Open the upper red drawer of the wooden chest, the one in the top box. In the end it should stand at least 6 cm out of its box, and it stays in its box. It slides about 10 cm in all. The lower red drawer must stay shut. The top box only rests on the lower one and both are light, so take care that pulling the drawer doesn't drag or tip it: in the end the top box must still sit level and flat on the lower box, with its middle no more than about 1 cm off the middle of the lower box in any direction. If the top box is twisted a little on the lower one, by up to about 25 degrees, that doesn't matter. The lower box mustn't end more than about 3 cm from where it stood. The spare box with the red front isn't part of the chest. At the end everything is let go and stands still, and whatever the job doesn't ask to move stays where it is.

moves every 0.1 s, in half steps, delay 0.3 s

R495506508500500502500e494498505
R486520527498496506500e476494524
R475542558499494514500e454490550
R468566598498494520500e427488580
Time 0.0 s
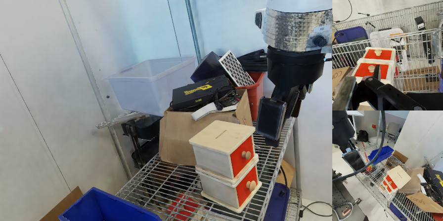C520 R541565347494596526427514433089e629464254

R477590635500494524500e407492609
R493606660504496522500e397500632
R512610674511500519500e398510644
R529606667515502513500e408520641
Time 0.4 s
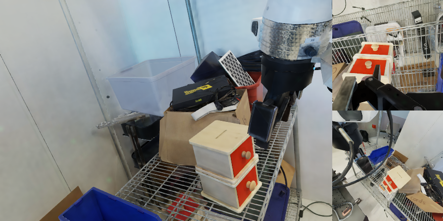C520 R537570353487596526427509432089e624463260

R535592643515502509500e426524622
R529564607514502505500e447522590
R515534567510500503500e470516554
R501508538506498502500
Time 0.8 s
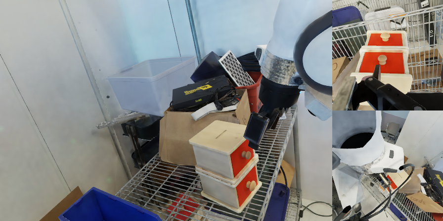C520 R541588378477592531426504433089e611464278

R496494520
R495488512
R497490510
R499492508
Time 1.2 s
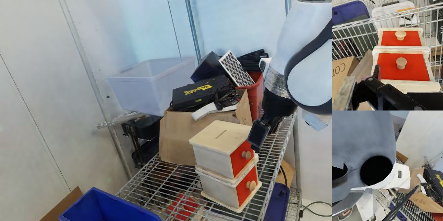C520 R544593385477592533425506434089e606466286

R499492508
R499492508
R499492508
R499492508
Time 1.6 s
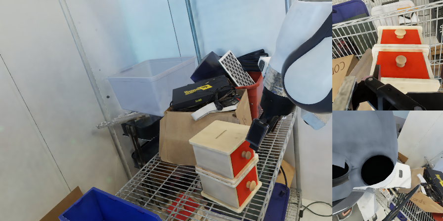C520 R543593385477591533426506433089e606466286

R499492508
R501494508
R502496504
hold
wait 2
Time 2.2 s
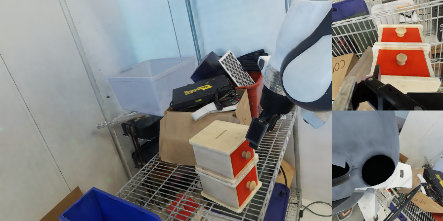C520 R543592386476591534426506433089e606466286

hold
R491524513502502500483
R482550527500502500483
R479558530500502500487
R475570534500502500479
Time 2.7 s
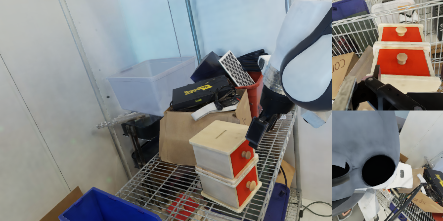C520 R543592386476591534426506433087e606467287

R475568536500500498483
R477562534500500498483
R479552532500500500489
R480540526
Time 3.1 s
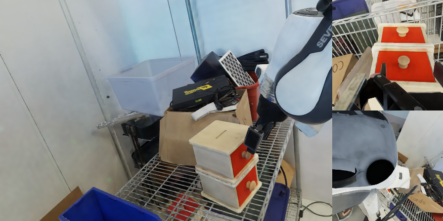C520 R541598389476591535426506433069e602469293

R484532523500500500491
R486528519500500500491
R489524515500500500494
R489524513
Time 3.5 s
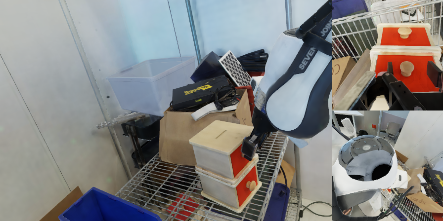C520 R539606393476591535426506434053e598473299

R491524513
R491522513
R493518509
R493512507
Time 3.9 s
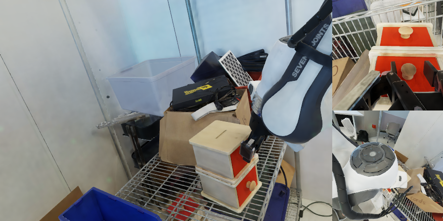C520 R537609394476591535425506434045e596475302

R496508506
R496506504
R496504504
R498504504
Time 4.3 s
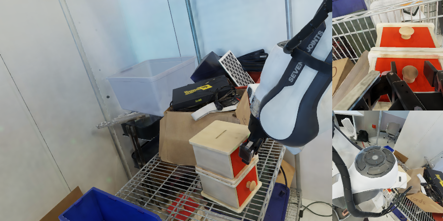C520 R537610395476591535425506434045e595476304

R498506504
R498506504
R498506502
R496506502
R496506502
R496506502
R498506502
R498506502500498500460
R498504504500498500460
R498504504500500500460
R498504504500500500468
R498504502500500500476
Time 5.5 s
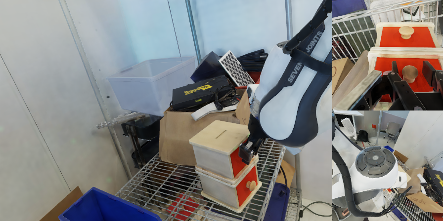C520 R537611395476591535426506433037e595476304

R498504502500500500476
R498504502500500500476
R498504502
R498504502
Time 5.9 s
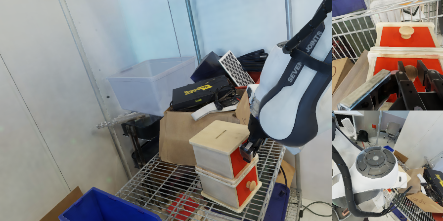C520 R537611395476591535426506433024e595476304

R498504502
R498504502
R504504494
R511504487
R520504478
R531504466
R540504455
R549502444
R557502436
R560502433
R560502433
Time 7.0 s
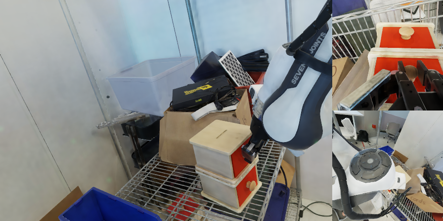C520 R538611394475590536426506433024e596476304

R560502433
R555500436
R553500440
R547500446
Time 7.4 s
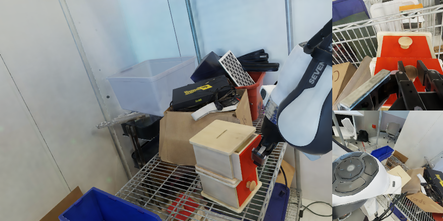C520 R543611389475590536426506433024e599474302

R542500451
R536500457
R531500462
R527500466496500496522
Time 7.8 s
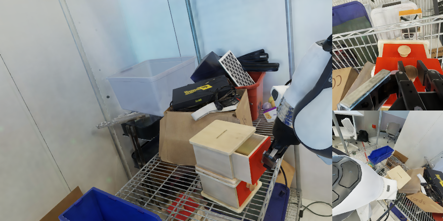C520 R547611384475590536426506433024e602472300

R522500472496500496522
R520500474496500496522
R518496477498500498514
R516492481498500498505
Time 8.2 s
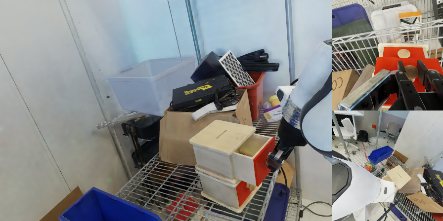C520 R549611382475590536426506433028e603471299

R515492483
R515492483
R513492483
R513490483
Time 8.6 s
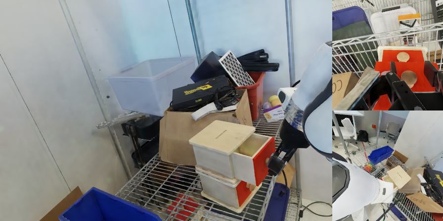C520 R550612381475590535426506433046e603471299

R513490483
R513490483
R513490483
R518476477496500496521
R525460470495500494521
R535436463491500489539
R544418457489502487529
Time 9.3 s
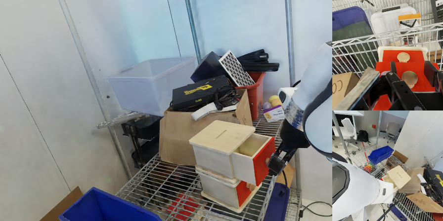C520 R550612381475590535426506433048e604471299

R550408458487502487521
R554406456487504487511
R543430461491504489500
R533456467493504493500
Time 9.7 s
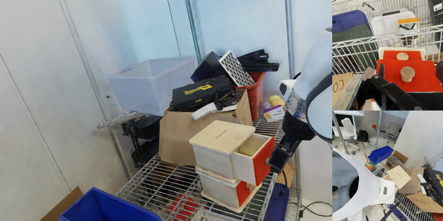C520 R553604378479592531427506432086e607467290

R524480472494504496500
R520496478494504496500
R516500481494504498500
R513500485496504498500
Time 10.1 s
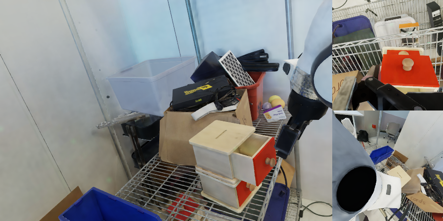C520 R556596376481594530427507432089e610464279

R511498485496504498500
R511496487
R509496487
R509496487
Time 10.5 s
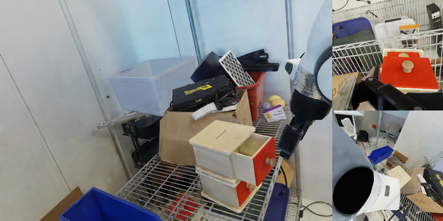C520 R557596375482594529427507432089e611464278

R509496487
R509496487
R509496487
R509496487
R507494491
R505494492
R502496496
R500498496
hold
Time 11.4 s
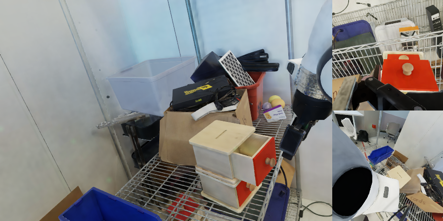C520 R558596374483594528426506433089e611464277

hold
hold
hold
hold
hold
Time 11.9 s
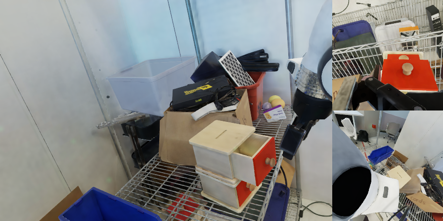C520 R558596374483594528426506433089e611464276

hold
hold
hold
hold
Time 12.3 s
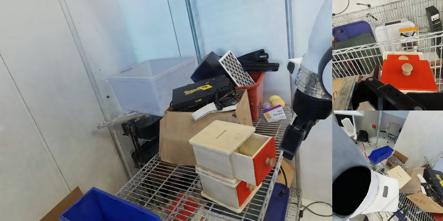C520 R558596373483595528426506433089e611464276

hold
hold
hold
hold
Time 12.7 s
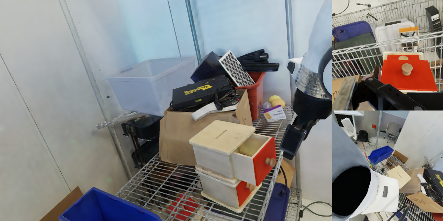C520 R558596373483595528426506433088e611464276

done
